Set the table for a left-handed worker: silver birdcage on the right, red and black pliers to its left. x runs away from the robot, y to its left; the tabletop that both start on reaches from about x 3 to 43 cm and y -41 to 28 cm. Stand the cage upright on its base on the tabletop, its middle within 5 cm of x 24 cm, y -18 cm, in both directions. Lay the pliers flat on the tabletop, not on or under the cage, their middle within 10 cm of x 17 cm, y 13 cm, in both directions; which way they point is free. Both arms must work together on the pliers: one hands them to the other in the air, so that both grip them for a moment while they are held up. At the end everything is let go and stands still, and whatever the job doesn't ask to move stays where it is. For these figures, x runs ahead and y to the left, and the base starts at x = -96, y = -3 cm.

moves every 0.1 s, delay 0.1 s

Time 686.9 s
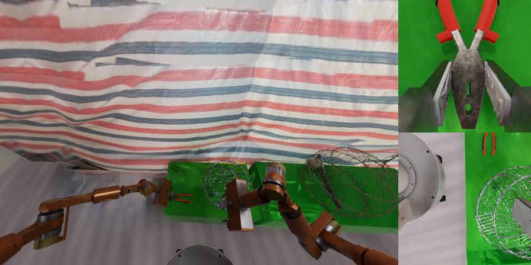C550 R524658276470595502508500600078e599648248 L453748309547588496492500400022e364634272 E500550

L500503500
L500503500
L500500500
L500500500
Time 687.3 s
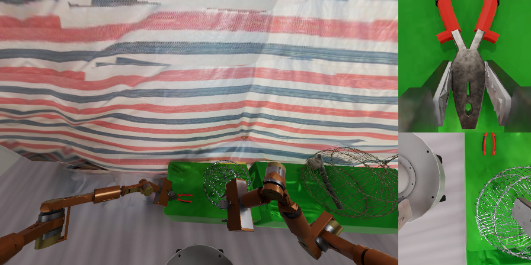C550 R524658276470595502508500600078e599648248 L453748309547588496492500400022e365634272 E500550

hold
hold
L500499500
L500498500
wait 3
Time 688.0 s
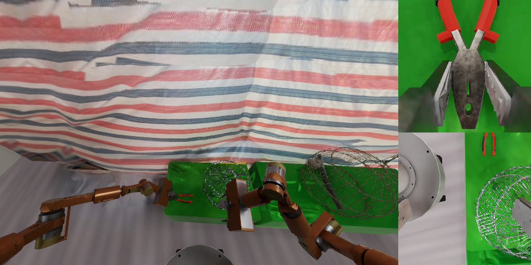C550 R524658276470595502508500600078e599648248 L454748309547588496491500400022e365634272 E500550

hold
L500500499500500500529
L500500499500500500529
L500500500500500500515
hold
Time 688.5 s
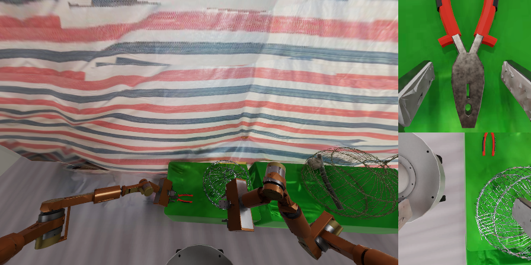C550 R524658276470595502508500600078e599648248 L454748309548588496491500400050e364634272 E500550

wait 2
L500491500
L500482500
L494470501
L490460501
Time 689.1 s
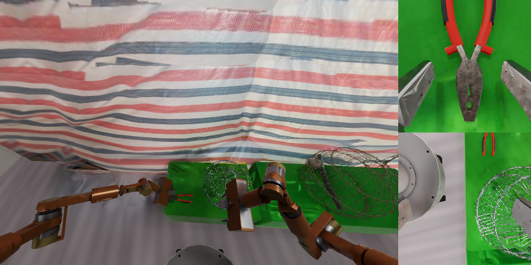C550 R524658276470595502508500600078e599648248 L455741310548587496492500400050e361633272 E500550

L484454502
L481450501
L477450503
L475451503
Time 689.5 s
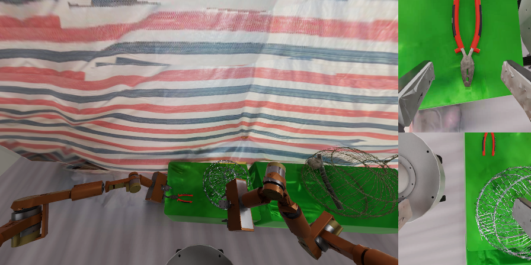C550 R524658276470595502508500600078e599648248 L449721310548587496491500400050e348626273 E500550

L484472502
L495493501
hold
hold
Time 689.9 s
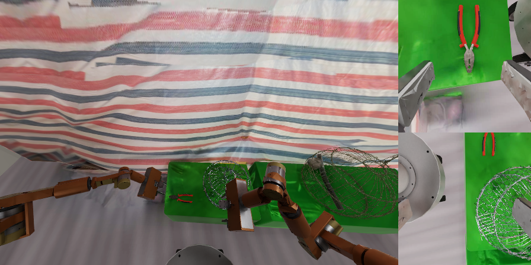C550 R524658276470595502508500600078e599648248 L443711312549587497492501400050e340621273 E500550

hold
hold
hold
hold
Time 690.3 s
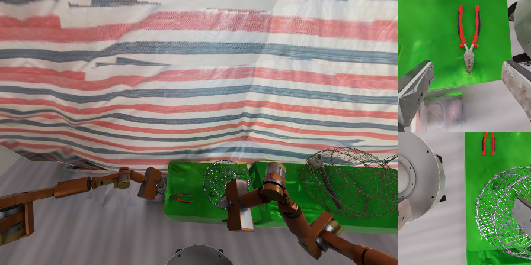C550 R524658276470595502508500600078e599648248 L443711312549587497492501400050e340621273 E500550

hold
hold
hold
hold
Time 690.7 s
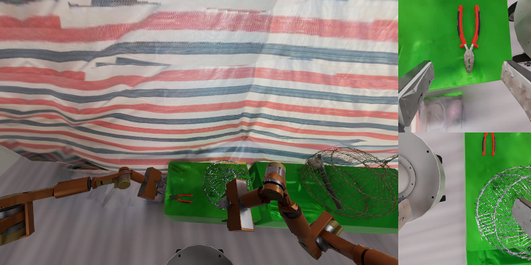C550 R524658276470595502508500600078e599648248 L443711312549587497492501400050e340621273 E500550

hold
hold
hold
hold
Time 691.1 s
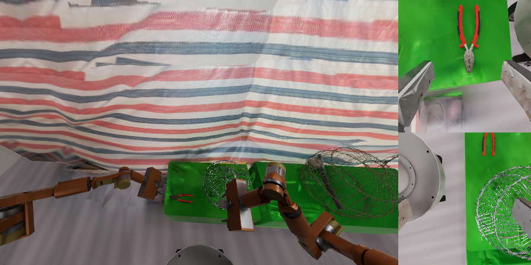C550 R524658276470595502508500600078e599648248 L443711312549587497492501400050e340621273 E500550

done
